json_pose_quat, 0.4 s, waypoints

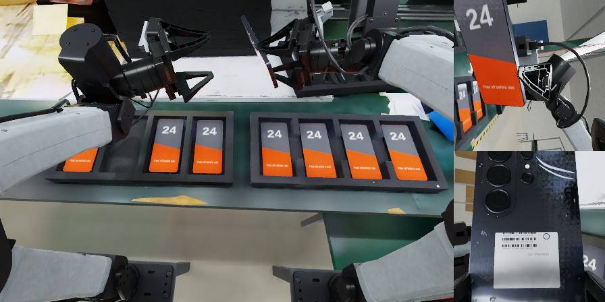R 436 -62 229, 31 88 -36, 9 -40 -91, 78. L 391 67 267, 40 -92 1, -12 -4 99, 97. Camera 59 8 561, 43 3 -90, 4 -100 -1
{"right": {"position": [0.436, -0.062, 0.229], "rotation": [0.545, -0.822, 0.050, -0.157], "gripper": 0.078}, "left": {"position": [0.391, 0.067, 0.267], "rotation": [0.687, 0.694, 0.102, 0.188], "gripper": 0.097}}

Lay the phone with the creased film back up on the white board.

{"right": {"position": [0.471, -0.058, 0.179], "rotation": [0.371, -0.905, 0.030, -0.206], "gripper": 0.068}, "left": {"position": [0.368, 0.118, 0.248], "rotation": [0.526, 0.827, 0.098, 0.173], "gripper": 0.098}}
